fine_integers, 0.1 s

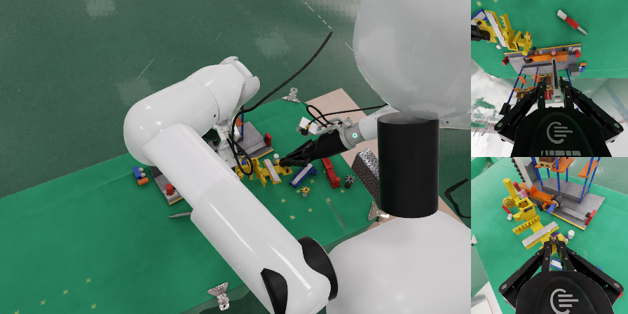R 483 -104 91, 39 60 -70, 69 -69 -20, 10. L 535 128 256, 38 2 -93, -2 100 2, 32. Camera -133 351 1196, 52 -24 -82, -42 -91 0
48296,-10356,9125,-23788,-8750,-8612,998,53538,12772,25626,-247,27530,279,3233

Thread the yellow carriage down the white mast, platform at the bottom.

48421,-7248,8849,-23514,-9204,-8357,0,51554,12549,22637,594,28145,137,3286
